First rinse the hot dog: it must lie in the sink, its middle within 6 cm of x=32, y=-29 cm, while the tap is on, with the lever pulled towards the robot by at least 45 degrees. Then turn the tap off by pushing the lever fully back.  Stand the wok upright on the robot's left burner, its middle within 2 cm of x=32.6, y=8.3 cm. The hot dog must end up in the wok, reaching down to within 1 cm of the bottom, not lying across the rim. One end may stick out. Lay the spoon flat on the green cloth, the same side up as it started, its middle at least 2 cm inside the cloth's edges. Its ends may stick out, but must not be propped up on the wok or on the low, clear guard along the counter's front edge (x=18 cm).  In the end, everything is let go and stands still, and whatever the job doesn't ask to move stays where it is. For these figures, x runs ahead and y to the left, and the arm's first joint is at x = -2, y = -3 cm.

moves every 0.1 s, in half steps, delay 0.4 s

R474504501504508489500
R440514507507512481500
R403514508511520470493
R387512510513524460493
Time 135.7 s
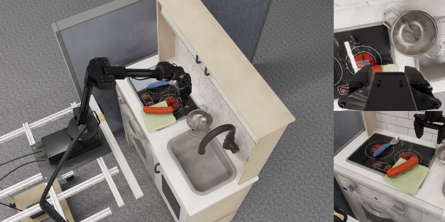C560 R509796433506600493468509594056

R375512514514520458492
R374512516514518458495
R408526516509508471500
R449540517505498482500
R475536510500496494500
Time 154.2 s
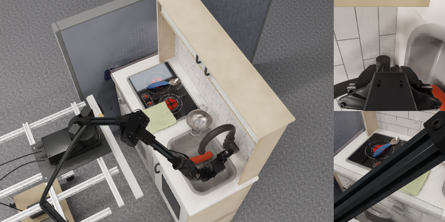C560 R551807385570539560534408520042

R496502499
R495500496
R497502497
R496502499
R495502496
R497502497
R496502499
R495502496
R497502497
R496502499
R495500496
R497502497
R496502499
R495502496
R497502497
R496502499
R495500496
R497502497
R496502499
R495500496
R496502499
R496502499
R500492500
R504482506503500499500
R512468513
R517458517503500497500
R518454515
R520452520503498497500
R517456522504498495500
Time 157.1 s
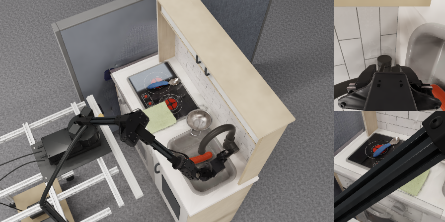C560 R551806385570539560535408519042

R514462518502498494500
R518468520503498493500
R522468526503498493500
R525478531505498493500
R527486532505498493500
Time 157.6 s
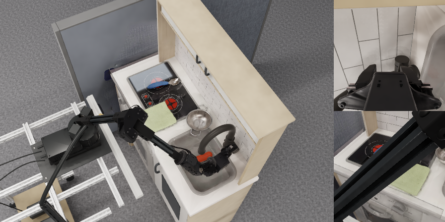C560 R554799387571536560534407515042

R523490530504496495500
R515494527
R510492523
R507490526
R501486520
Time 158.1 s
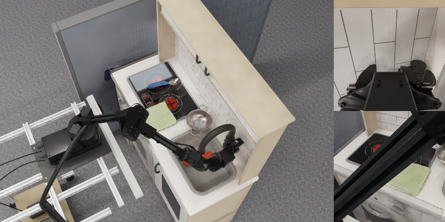C560 R559794389574531560528405515042

R496486511500496500500
R483484494498498506500
R473478475495500509500
R472460466478512513500
R474458460464524521500
R477446459458530520500
R478436462456528520500
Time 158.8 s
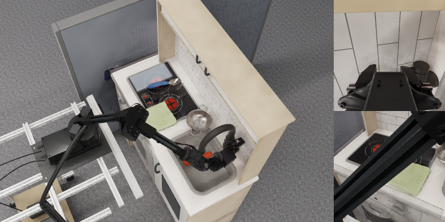C560 R559792389573532560529406515042

R473438468457526524500
R469440469457524524500
R460434476454518525500
R453430478455514528500
R443426474456512530500
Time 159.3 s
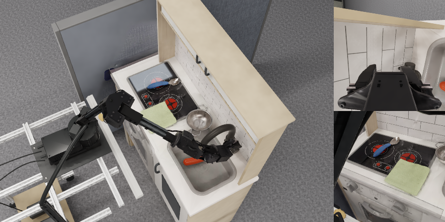C560 R552782379573563528553423534042

R442422472456512530500
R463446484473508520500
R486470497489504506500
R496490500
R497496501
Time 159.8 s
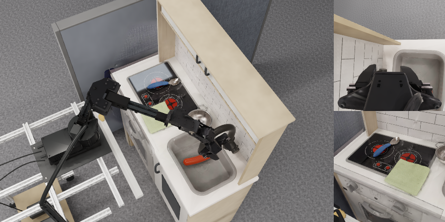C560 R540769371552585487578459548042

hold
hold
R477492526497490503500
R456486548492478505500
R431476579487462506500
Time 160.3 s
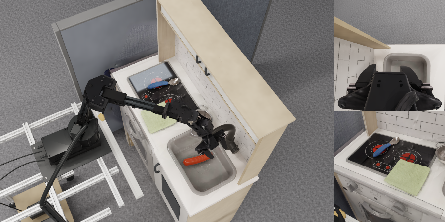C560 R537764370547586479581468550042

R417474599485452507500
R419486611486450508500
R426500611489452506500
R432528616491452507500
R441546616491454507500
R442554619493454508500
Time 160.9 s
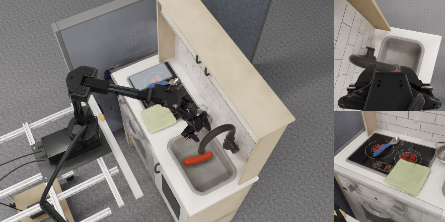C560 R524761386546587484568477570042

R441558621493454508500
R442558619493456508500
R439558620492456510500
R440558618494456511500
R439562620494454511500
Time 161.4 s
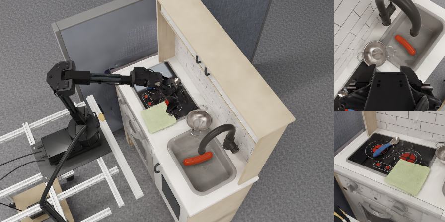C560 R509771414543590495538487592042

R438568618491456512500
R436568617491456512500
R439570609492458510500
R447568600492462510500
R469572565495476507500
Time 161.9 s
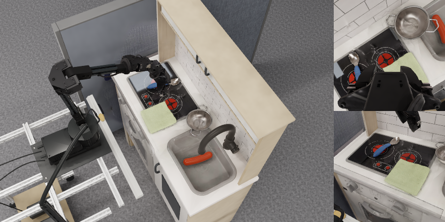C560 R496784442537593505504493600042

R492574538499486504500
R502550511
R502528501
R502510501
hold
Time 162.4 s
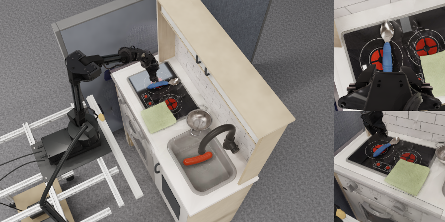C560 R485801465529595510477497597042

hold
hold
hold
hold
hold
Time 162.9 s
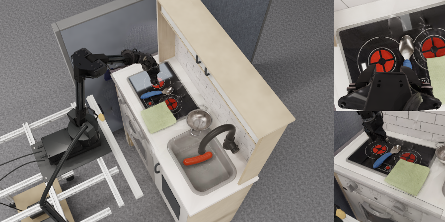C560 R485806465527596509475498597042

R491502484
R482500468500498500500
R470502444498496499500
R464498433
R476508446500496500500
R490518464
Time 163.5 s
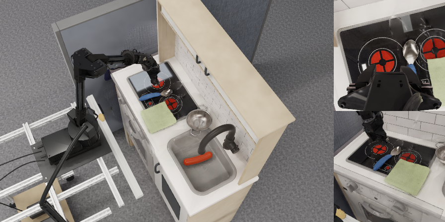C560 R484807465528596510474498597042

R503534482
R508544490
R507534494
R501524492
R501508496500502500460
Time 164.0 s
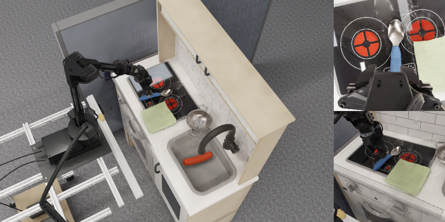C560 R478809455529595512471497596042

R501504496500502500460
R501502496500502500472
R500502496499502502478
R501500496499500502479
R500502496499500502479
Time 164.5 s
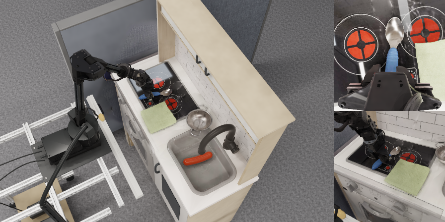C560 R479815454529595511470498595025

R498484495
R496466494
R493442491
R492424493
R496442499
R498470499
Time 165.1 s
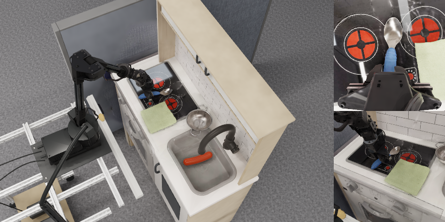C560 R479814454528595511470498595022

R498488499
R499494502
hold
R500496500
R500496500
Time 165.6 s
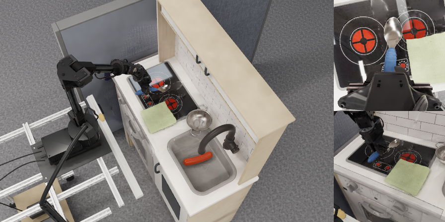C560 R477804452528596510471499596022

R500496500
R500496500
R500496500
hold
hold
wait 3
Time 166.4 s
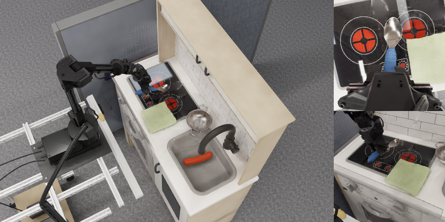C560 R477803452527596510471499596022

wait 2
R503498480498514499490
R509498460498526499490
R514500435500540500490
R519500415500550500490
R517508417498548499490
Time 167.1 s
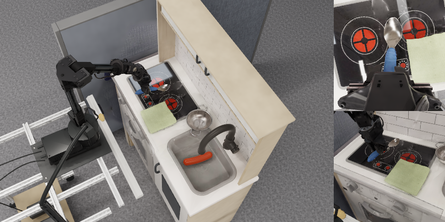C560 R477803452527596510472498596022

R514514428498540499490
R507530453499526502490
R504540474500514500490
R499550487
R495558492
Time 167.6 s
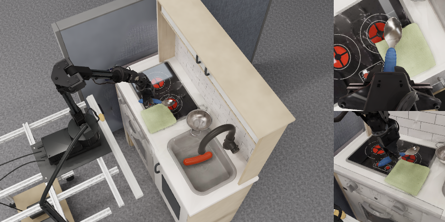C560 R482802437530595501504498600022

R493544495
R491528495
R493514495499500502515
R495508496499500502515
R495506496499502502513
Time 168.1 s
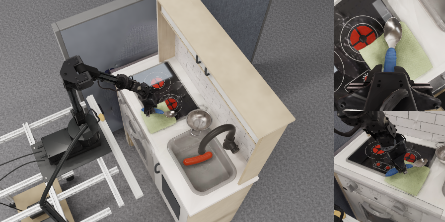C560 R484811433531595499513497599022

R495506496
R494506498
R494506498
R495506496
R495506496
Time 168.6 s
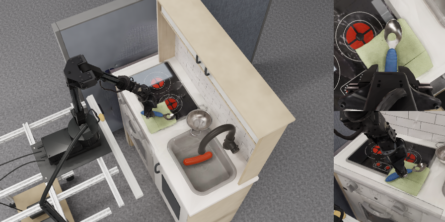C560 R484813433531595499513497599035

R494506498
R494506498
R495506496
R495506496
R494506498
R494506498
R495506496
R495506496
R494506498
R494506498
R495506496
R495506496
R494506498
R494506498
R495506496
R495506496
R494506498
R494506498
R495506496
R495506496
R494506498
R494506498
R495506496
R495506496
R496484499
R496460499
R505442498498494499500
R515434499497486497500
R525458497489470496500
R532484495482458497500
R533500491477454500500
R536504490475450499500
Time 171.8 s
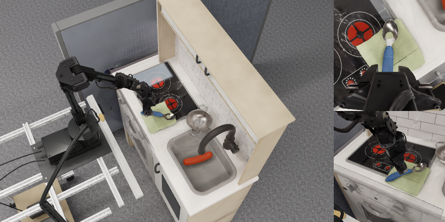C560 R483806432528596496510501600036

R534508489476450502496
R534508489476450502500
R537506488476450502500
R537506488477450500500
R537506488477452500500
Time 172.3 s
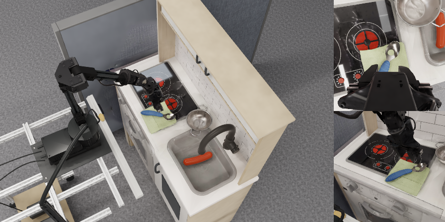C560 R490801432534594493470517594035

R536506490475450499500
R539506493477450500500
R537506493477450500500
R538506491477450498494
R536508490477450500494
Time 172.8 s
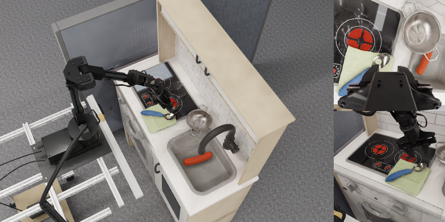C560 R498802429538592488432536564032

R536520490481460499500
R536532490487472499500
R521530491493484502500
R509522493
R503512497
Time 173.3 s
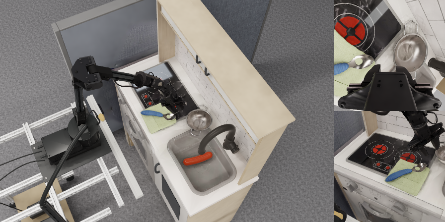C560 R506802427545589488413546519027

R503508499
R501506498
R502504501
R502504501
R502504501
